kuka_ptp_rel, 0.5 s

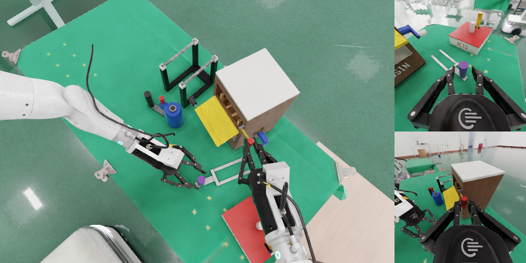R joints 56 -54 -22 65 -72 -56 10, 547 -52 249, 53 77 -34, 82 -57 0, 17. L joints -63 56 84 -51 17 38 35, 410 -6 64, 30 -79 -54, -94 -35 -1, 50. Camera 307 -105 895, 24 25 -94, 72 -69 0

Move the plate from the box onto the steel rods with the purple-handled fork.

R: GRIP(0.0)
L: PTP_REL {A1 0.08, A2 0.98, A3 -0.10, A4 1.25, A5 0.00, A6 0.14, A7 0.26}
L: GRIP(0.0)
